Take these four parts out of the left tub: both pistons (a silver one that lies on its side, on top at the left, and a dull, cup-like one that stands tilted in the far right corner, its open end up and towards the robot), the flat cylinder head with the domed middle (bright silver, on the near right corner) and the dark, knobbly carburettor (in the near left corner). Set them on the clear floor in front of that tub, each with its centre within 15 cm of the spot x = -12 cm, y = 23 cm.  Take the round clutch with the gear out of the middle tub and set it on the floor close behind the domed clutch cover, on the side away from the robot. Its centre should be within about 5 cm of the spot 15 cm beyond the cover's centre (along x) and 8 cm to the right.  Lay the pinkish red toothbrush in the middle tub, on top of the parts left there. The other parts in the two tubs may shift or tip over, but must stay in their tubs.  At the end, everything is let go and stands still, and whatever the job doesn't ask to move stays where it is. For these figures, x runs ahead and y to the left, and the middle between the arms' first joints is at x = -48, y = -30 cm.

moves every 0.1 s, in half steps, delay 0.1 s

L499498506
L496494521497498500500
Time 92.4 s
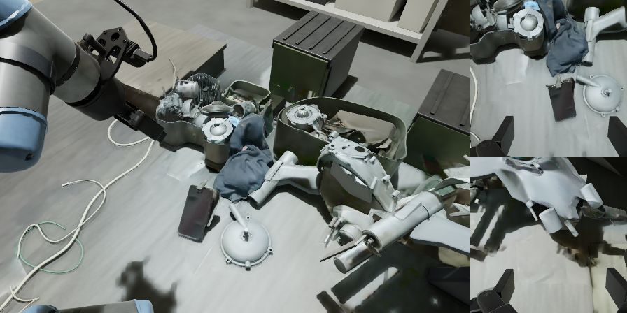C550 R616605243526588539582501443087 L460605359529589536580498440088

L492486545496494501500
L487480571491490502500
L486480595490488503500
L485482619487488503500
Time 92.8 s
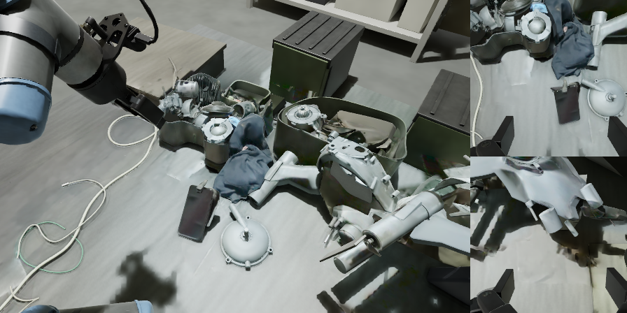C550 R616605243526588539582501443087 L458603368527590534582496443088

L485492639485486504500
L486502656484484505500
L488520672484482505500
L491538683484480505500
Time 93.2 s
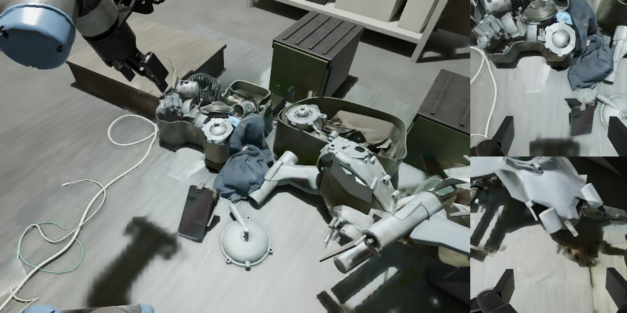C550 R616605243526588539582501443087 L456602393522594527587493452088

L496558689485480507500
L501576688483480508500
L505594684485482510500
L508610675486482508500
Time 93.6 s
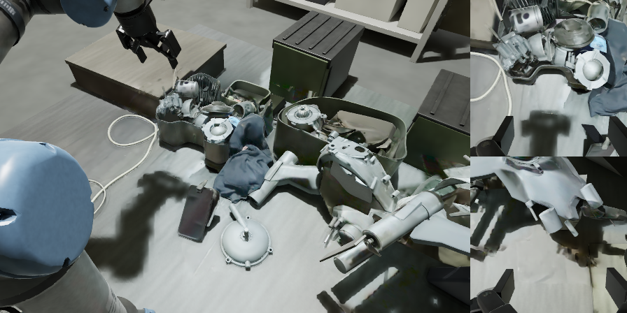C550 R616605243526588539582501443087 L455613427515597520593493464088

L514622660489484509500
L516626643489484509500
L518624623489486509500
L516616602491486507500
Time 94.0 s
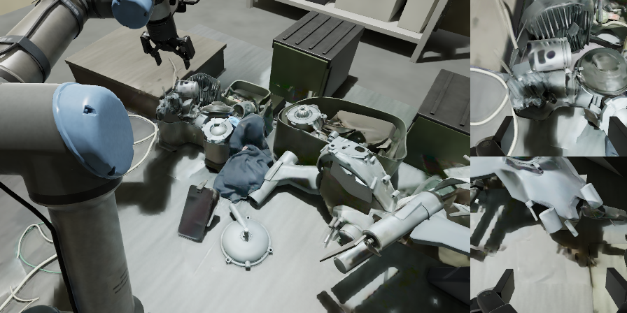C550 R616605243526588539582501443087 L457634456508599514596496474088

L514600578494490505500
L511578555495492504500
L509548534
L506522513
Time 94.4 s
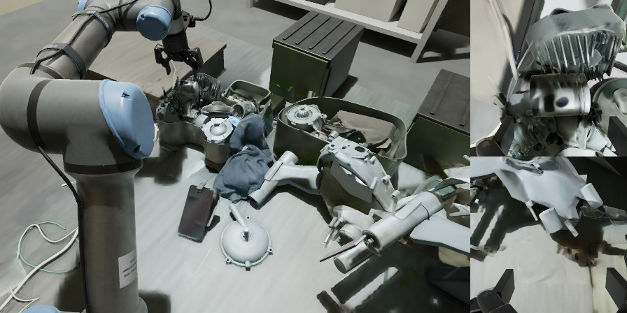C550 R616605243526588539582501443087 L459651469504599510598498480088

L502508503
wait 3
L503508500500498500500
L504514499500496500500
L507518499500494500500
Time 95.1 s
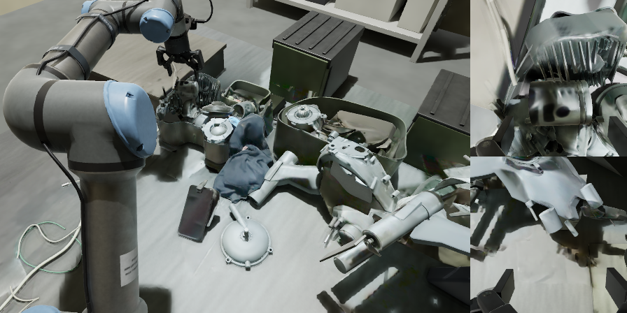C550 R616605243526588539582501443087 L459653470504599510598498481088

L506520498498494501500
L506522501
L503526500
L502528503
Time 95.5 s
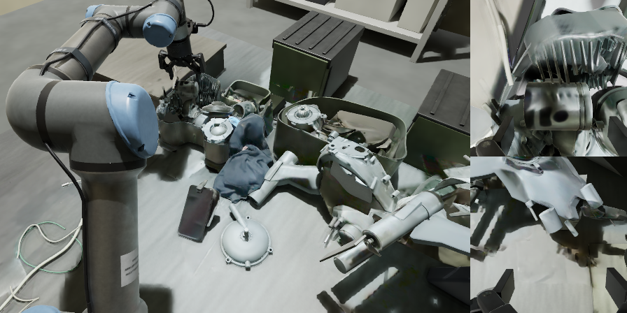C550 R616605243526588539582501443087 L460657470503599510599499484088

L501530502
L502530503
L501530502
L502528503
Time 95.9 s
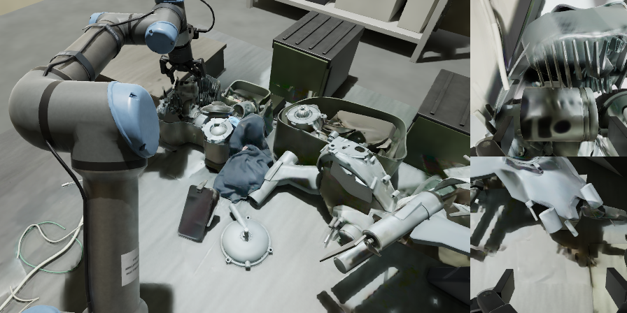C550 R616605243526588539582501443087 L460661471503599510599499484088

L501528502
L501524502
L503522500
L503516500
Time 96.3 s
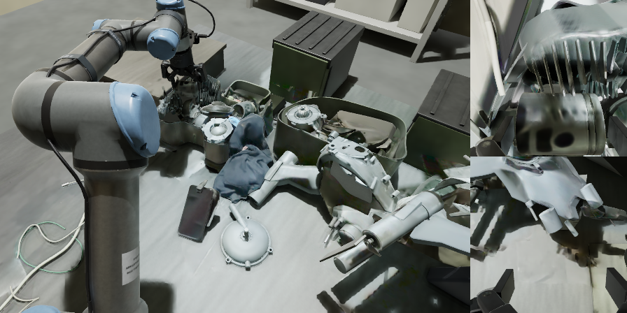C550 R616605243526588539582501443087 L460666471503599510599499484088

L503514500
L500508500500500500460
L500504500500500500460
L500502500500500500460
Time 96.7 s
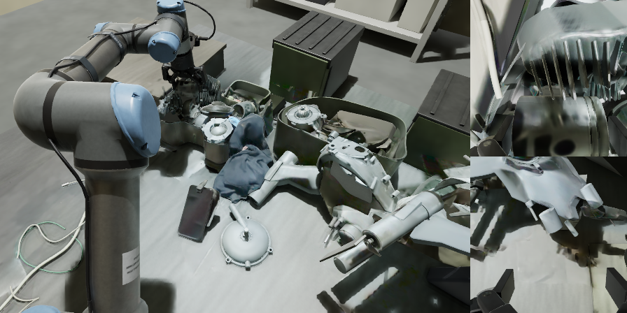C550 R616605243526588539582501443087 L460668471503599510599499484079

L500500500500500500460
L500500500500500500460
L500500500500500500460
hold
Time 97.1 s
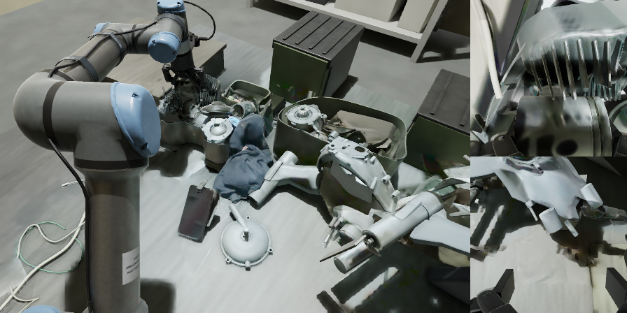C550 R616605243526588539582501443087 L460668471503599510599499484072

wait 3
L500490500
L500478500
L500468500
L501462502
L501458502
L501458502
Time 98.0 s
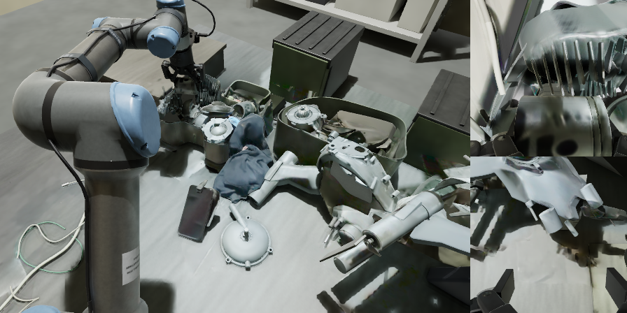C550 R616605243526588539582501443087 L460664471503600509599499484072

L500460500
L500460500
L500460500
L501458502
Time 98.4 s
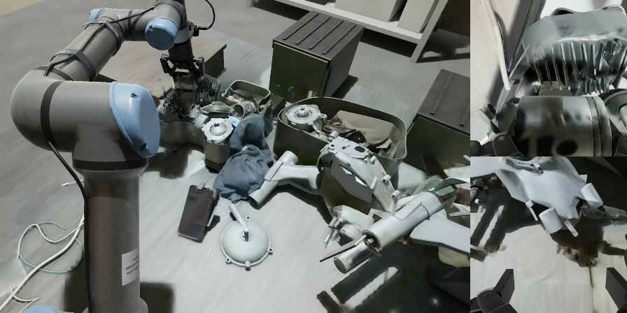C550 R616605243526588539582501443087 L460658471503600509599499484072

L501472502
L501482502
L500492500
L500492500
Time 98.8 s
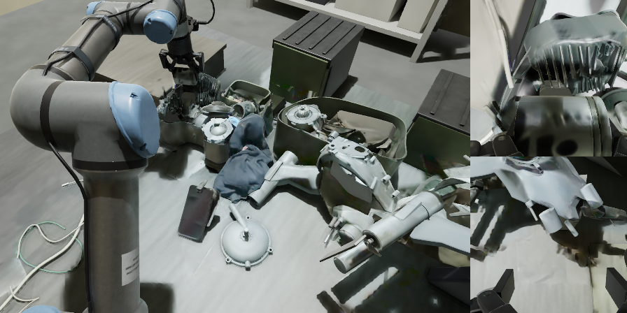C550 R616605243526588539582501443087 L460655471503600509599499484072

L500492500
L500494500
hold
hold
hold
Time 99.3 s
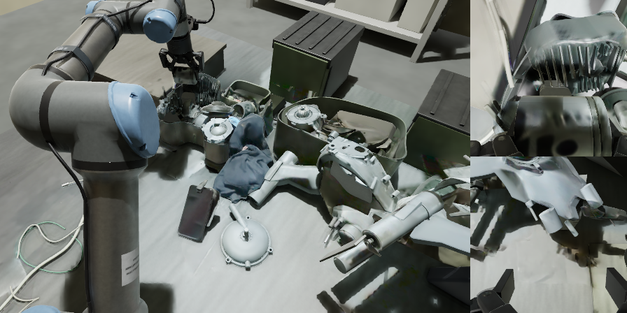C550 R616605243526588539582501443087 L460654471503599510599499484072

hold
L496500498
L484500490500502500490
L464502477500506500490
L442506462500510500490
L428508447500512500490
L417512430498514501490
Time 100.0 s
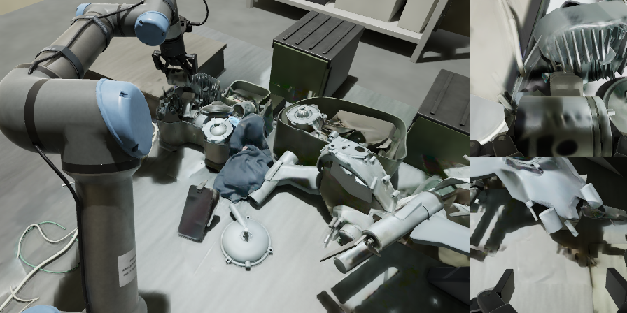C550 R616605243526588539582501443087 L454654467503599510598499480072

L407516415498516501490
L402522399498518501490
L403528383500520500490
L407534369499522498490
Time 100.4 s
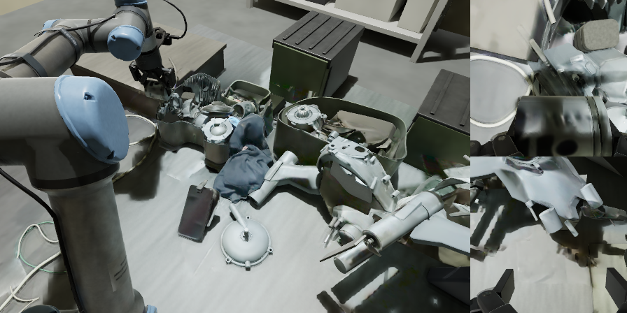C550 R616605243526588539582501443087 L438657451504600509595499470072

L414542356499522498490
L424548349500522500490
L436554342500522500490
L445558340500522500490
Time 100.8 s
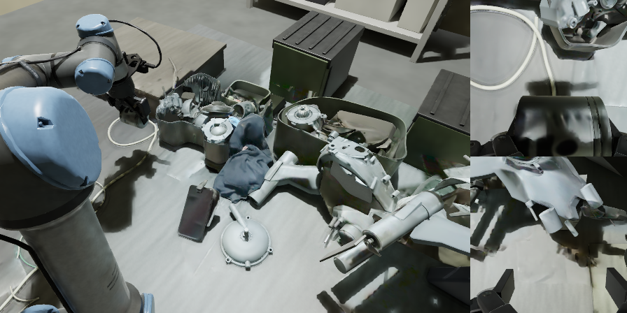C550 R616605243526588539582501443087 L423664425505600508590499457072

L458564340499522498490
L470566345500520500490
L481564357500518500490
L490560371502516499490
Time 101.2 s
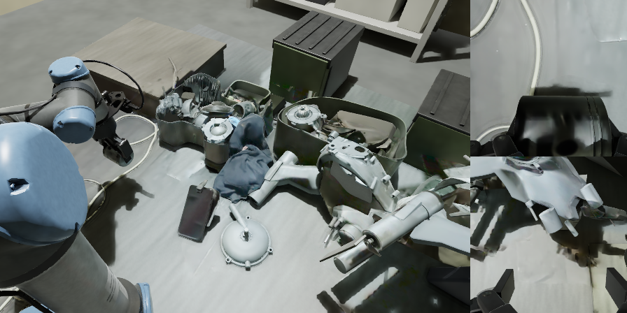C550 R616605243526588539582501443087 L416675396506600507584499445072

L496556388502514499490
L501548408502512499490
L502536432500508500490
L502524458
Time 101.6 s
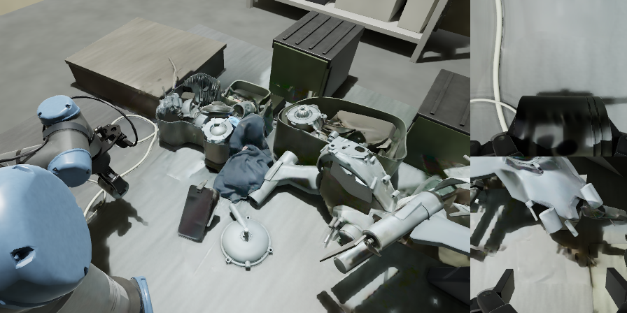C550 R616605243526588539582501443087 L415684377507599508579499438072

L501512482
L501506494
hold
hold
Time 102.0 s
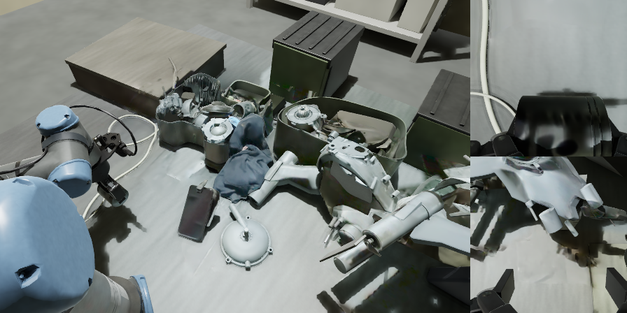C550 R616605243526588539582501443087 L415686373507599508578499438072

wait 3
L499512498
L499522498
L500530500
L500530500
L500530500
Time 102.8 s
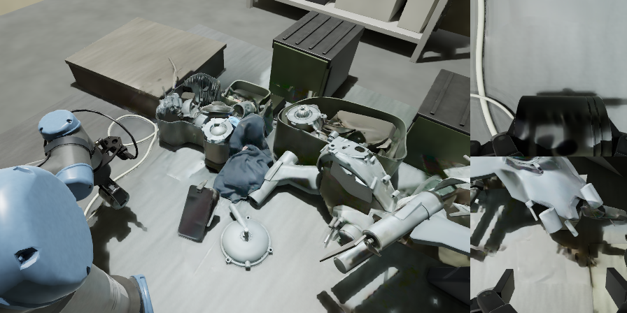C550 R616605243526588539582501443087 L415689373507599508578499438072

L502530499
L500530500
L500530500
L500530500
